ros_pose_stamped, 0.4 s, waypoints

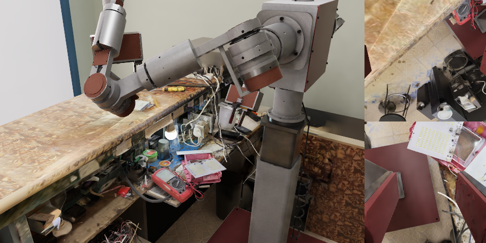R 232 -70 221, 8 47 -88, 98 -20 -2, 42. L 425 420 498, -6 1 -100, -66 -75 3, 84. Camera -296 1150 824, 50 -76 -42, -83 -55 0
right_pose: {position: {x: 0.2319, y: -0.0699, z: 0.2209}, orientation: {x: -0.751, y: -0.613, z: -0.184, w: 0.161}}
right_gripper: {position: 0.0419}
left_pose: {position: {x: 0.4251, y: 0.4203, z: 0.4980}, orientation: {x: 0.935, y: -0.353, z: -0.028, w: 0.006}}
left_gripper: {position: 0.0840}

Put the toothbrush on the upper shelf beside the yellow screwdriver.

right_pose: {position: {x: 0.2082, y: -0.0905, z: 0.1924}, orientation: {x: -0.756, y: -0.607, z: -0.164, w: 0.183}}
left_pose: {position: {x: 0.4252, y: 0.4203, z: 0.4978}, orientation: {x: 0.935, y: -0.353, z: -0.028, w: 0.006}}
